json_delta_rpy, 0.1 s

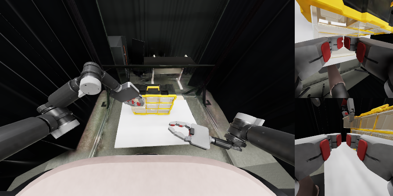R 334 -174 191, 37 93 -4, 93 -37 0, 23. L 479 45 266, 22 -41 -88, 0 -91 42, 10. Base. Camera 78 -1 807, 66 -1 -75, -1 -100 0

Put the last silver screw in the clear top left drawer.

{"right": {"grip": 0.23}, "left": {"position": {"x": -1.0, "y": -1.1, "z": -0.8}, "rotation": {"roll": 0.6, "pitch": -0.2, "yaw": -0.1}}}
